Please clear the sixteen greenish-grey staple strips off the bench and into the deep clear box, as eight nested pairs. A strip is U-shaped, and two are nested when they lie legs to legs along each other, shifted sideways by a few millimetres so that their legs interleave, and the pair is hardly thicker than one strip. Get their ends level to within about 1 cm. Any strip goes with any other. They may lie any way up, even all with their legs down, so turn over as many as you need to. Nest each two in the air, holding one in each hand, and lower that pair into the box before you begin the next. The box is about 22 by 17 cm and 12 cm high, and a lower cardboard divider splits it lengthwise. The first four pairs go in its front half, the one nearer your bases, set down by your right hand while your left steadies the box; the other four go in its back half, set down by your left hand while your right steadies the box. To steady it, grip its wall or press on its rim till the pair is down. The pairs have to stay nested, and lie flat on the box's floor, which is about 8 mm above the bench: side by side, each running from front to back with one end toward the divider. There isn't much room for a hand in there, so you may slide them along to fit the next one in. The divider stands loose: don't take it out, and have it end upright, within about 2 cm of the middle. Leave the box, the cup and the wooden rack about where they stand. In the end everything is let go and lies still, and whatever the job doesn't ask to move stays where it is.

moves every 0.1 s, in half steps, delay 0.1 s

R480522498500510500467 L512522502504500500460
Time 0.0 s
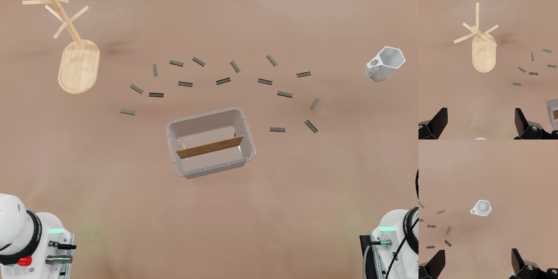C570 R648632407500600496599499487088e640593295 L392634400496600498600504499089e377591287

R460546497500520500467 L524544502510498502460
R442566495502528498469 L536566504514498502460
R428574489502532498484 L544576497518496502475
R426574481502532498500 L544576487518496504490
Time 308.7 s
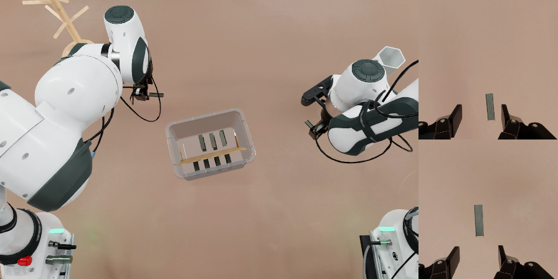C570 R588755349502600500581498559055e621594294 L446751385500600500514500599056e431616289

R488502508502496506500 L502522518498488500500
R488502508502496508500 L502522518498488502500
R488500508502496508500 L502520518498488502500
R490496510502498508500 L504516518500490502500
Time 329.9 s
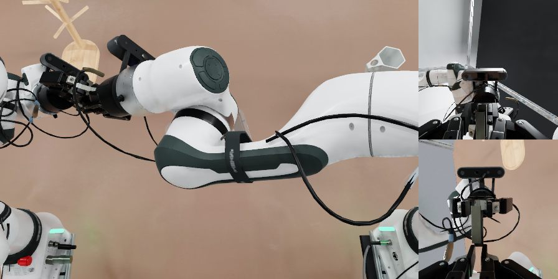C570 R432662326424564514563577489013e590606285 L434661340576437485438423511032e395605312

L504494472
L504496472
L506496472498498504500
L506496474
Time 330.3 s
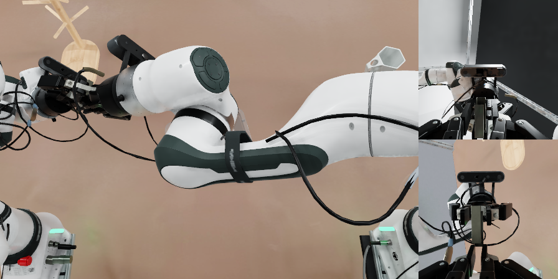C570 R432662326424564514563577489013e590606285 L433661338576436485437423512032e395604311

L506496480
L508496484
L508498488
L508500490
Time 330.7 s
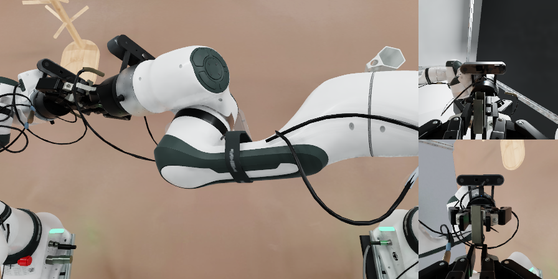C570 R432662326424564514563577489013e590606285 L433660336576436485438423512032e394603310

L508502490
L508502490
L506500492500498502468
L504496494500498502468
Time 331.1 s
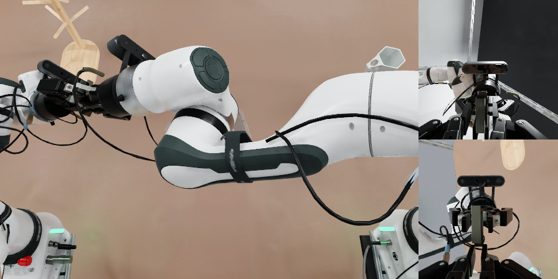C570 R432662326424564514563577489013e590606285 L434661335577437486438422512032e393603309

L502496498500498500469
L500498500500498500484
L500498502498500500484
L502500502498500500485
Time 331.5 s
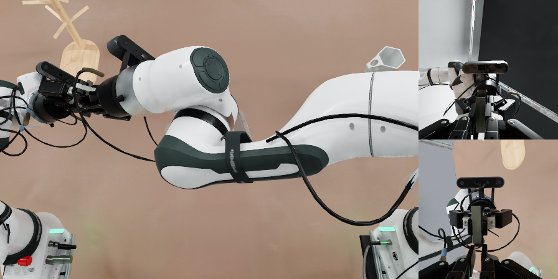C570 R432662325424564514563577489013e590606285 L434661334577438487439422511016e392601307

hold
hold
hold
hold
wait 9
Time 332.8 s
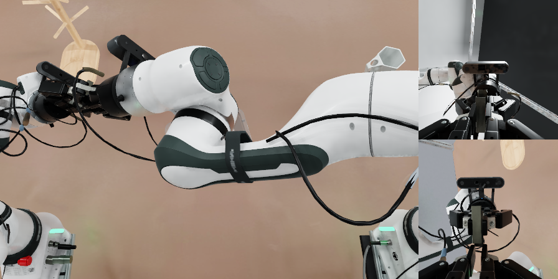C570 R432662326424564514563577488013e590606285 L434661334577438487439422511016e392601307

hold
hold
R502502500500498500518
R502502500500498500518
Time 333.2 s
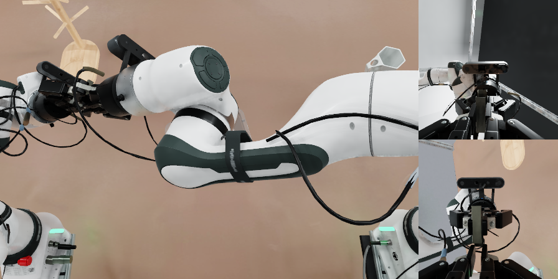C570 R432662326424564514563577488013e590606285 L434661335577438487439422512016e392601307

R502502500500498500518
R500500496500498500510
R498498490 L496500504
R496496488 L494500506
